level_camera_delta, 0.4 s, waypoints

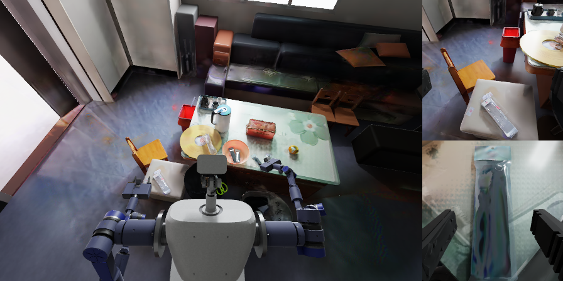R 483 1450 759, -34 74 58, 87 0 50, 52. L -418 1176 489, -1 37 93, 100 4 0, 82. Camera 1504, 2 83 56, 100 -3 0

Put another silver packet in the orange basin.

R492538500500500500501 L500500500500500500500
